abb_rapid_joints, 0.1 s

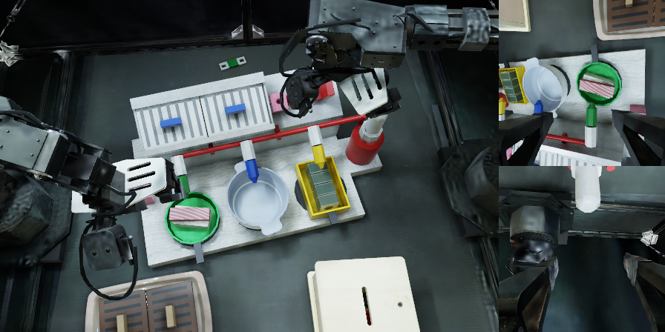R joints -12 7 -3 -12 119 -22, 95 -210 251, 9 -58 -81, 99 15 0, 61. L joints -16 -20 30 10 60 66, -51 154 202, 4 -36 -93, -4 93 -36, 62. Camera -283 18 805, 42 0 -91, -5 -100 -2
T_ROB_R: MoveAbsJ [-12.3,6.9,-3.4,-12.0,119.1,-22.1], vmax, fine, tool0;
T_ROB_R: g_MoveTo 61.2;
T_ROB_L: MoveAbsJ [-16.4,-19.6,30.0,9.9,59.7,66.2], vmax, fine, tool0;
T_ROB_L: g_MoveTo 61.7;

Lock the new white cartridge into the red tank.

T_ROB_R: MoveAbsJ [-12.0,6.1,-4.4,-12.3,119.4,-22.1], vmax, fine, tool0;
T_ROB_R: g_MoveTo 61.7;
T_ROB_L: g_MoveTo 61.5;
